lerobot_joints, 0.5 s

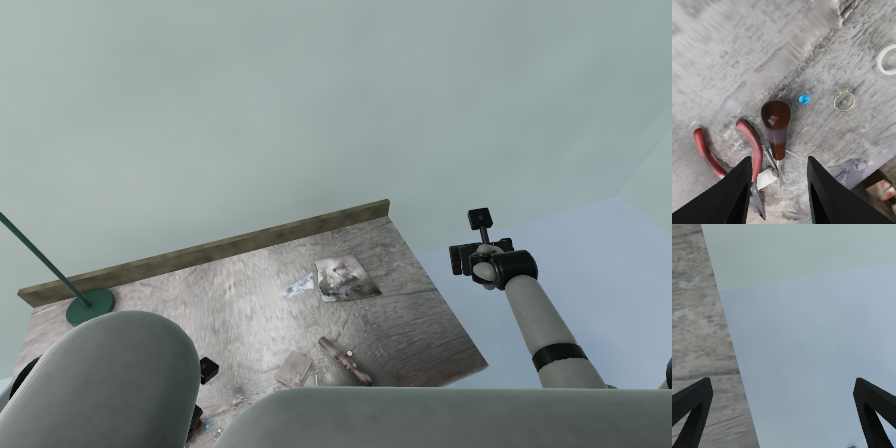R joints 6 15 -1 -96 0 41 0, 582 -278 220, 71 -13 -69, 3 -98 21, 89. L joints 27 54 -7 -104 2 52 -28, 247 371 62, -2 0 -100, -49 -87 1, 35. Torso joints 640. Base. Camera 65 60 848, 70 0 -71, 1 -100 1
{"right_j1.pos": 5.8, "right_j2.pos": 14.7, "right_j3.pos": -0.6, "right_j4.pos": -96.3, "right_j5.pos": 0.0, "right_j6.pos": 41.2, "right_j7.pos": -0.1, "right_grip.pos": 99, "left_j1.pos": 26.7, "left_j2.pos": 54.0, "left_j3.pos": -6.7, "left_j4.pos": -104.2, "left_j5.pos": 2.4, "left_j6.pos": 52.4, "left_j7.pos": -28.0, "left_grip.pos": 38, "t1.pos": 640.0, "forward.pos": 0.0, "left.pos": 0.0, "turn_left.pos": 0.0}

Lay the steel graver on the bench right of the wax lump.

{"right_j1.pos": 5.8, "right_j2.pos": 14.7, "right_j3.pos": -0.6, "right_j4.pos": -96.3, "right_j5.pos": 0.0, "right_j6.pos": 41.2, "right_j7.pos": -0.1, "right_grip.pos": 99, "left_j1.pos": 25.9, "left_j2.pos": 53.1, "left_j3.pos": -6.7, "left_j4.pos": -103.6, "left_j5.pos": 2.0, "left_j6.pos": 52.3, "left_j7.pos": -28.1, "left_grip.pos": 38, "t1.pos": 640.0, "forward.pos": -0.2, "left.pos": 0.1, "turn_left.pos": 0.0}
